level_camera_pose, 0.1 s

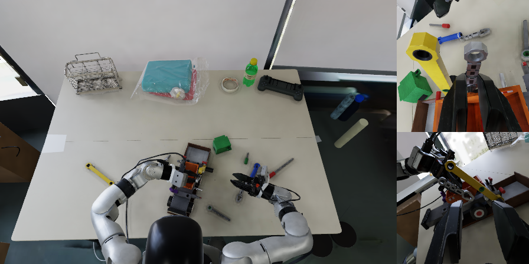R 134 867 285, -92 0 40, 35 45 82, 29. L -2 887 293, 90 43 -3, -26 49 -83, 11. Camera 995, 1 88 48, 100 -1 0
R534717321408500540535545582029 L499722323590543497474549417011

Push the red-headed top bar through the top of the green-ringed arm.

R534717321408500540535545582030 L499722323590543497474549417000
